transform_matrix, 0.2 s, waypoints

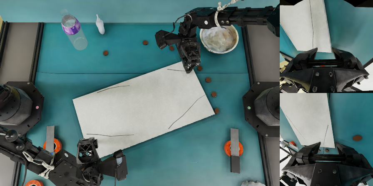R 180 -167 28, -37 -3 -93, 92 14 -37, 61. L -156 169 25, 37 4 -93, -92 -13 -37, 61. Camera -172 3 792, 29 1 -96, 0 -100 -1
right matrix: -0.139 0.918 -0.372 0.180 0.990 0.137 -0.033 -0.167 0.021 -0.373 -0.928 0.028; gripper: 0.061
left matrix: 0.137 -0.919 0.369 -0.156 -0.990 -0.132 0.039 0.169 0.013 -0.371 -0.929 0.025; gripper: 0.061

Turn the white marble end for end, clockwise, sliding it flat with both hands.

right matrix: -0.115 0.909 -0.401 0.156 0.993 0.105 -0.047 -0.183 0.000 -0.404 -0.915 0.024
left matrix: 0.111 -0.911 0.397 -0.133 -0.994 -0.099 0.051 0.183 -0.007 -0.401 -0.916 0.022
